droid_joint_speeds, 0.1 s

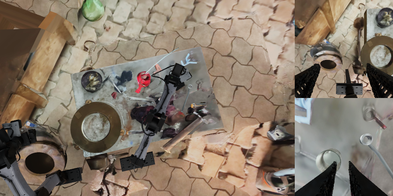R joints -36 146 133 -58 13 31, 435 -594 45, 11 -36 -93, -94 -34 2, 27. L joints 13 78 98 -84 5 11, 277 281 306, 45 2 -89, 1 -100 -2, 94. Camera 117 -317 1457, 18 -4 -98, -21 -98 0

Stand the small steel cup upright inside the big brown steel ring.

[0.00, 0.01, -0.10, 0.12, 0.00, 0.00, 0.71, 0.00, 0.00, 0.00, 0.00, 0.00, 0.00, 0.00]
